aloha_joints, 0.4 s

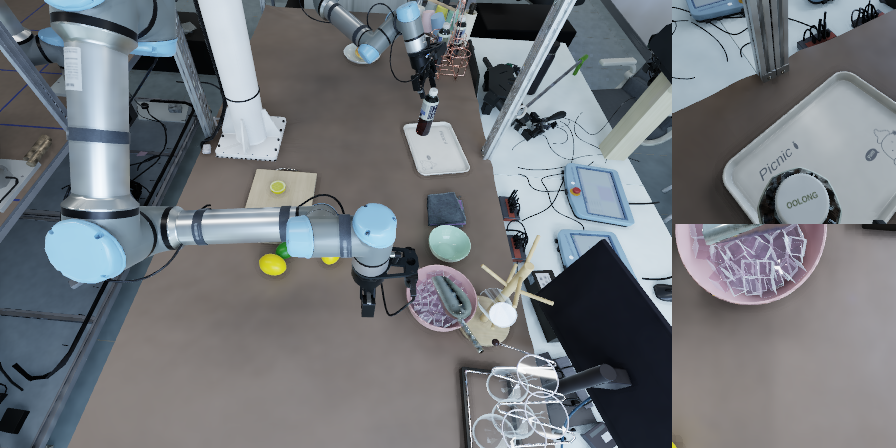R joints 88 -92 98 -91 133 1, 484 -783 223, 3 0 -100, 5 -100 0, 88. L joints -48 -138 -73 -122 -107 -33, 712 106 191, 43 -25 -87, -52 -86 0, 88. Camera 428 -1129 1017, -3 57 -82, 100 8 1
[-0.837, -2.415, -1.277, -2.137, -1.869, -0.578, 1.00, 1.541, -1.611, 1.715, -1.593, 2.328, 0.024, 1.00]

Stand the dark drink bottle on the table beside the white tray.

[-0.825, -2.457, -1.163, -2.213, -1.857, -0.584, 0.96, 1.541, -1.611, 1.715, -1.593, 2.328, 0.024, 1.00]
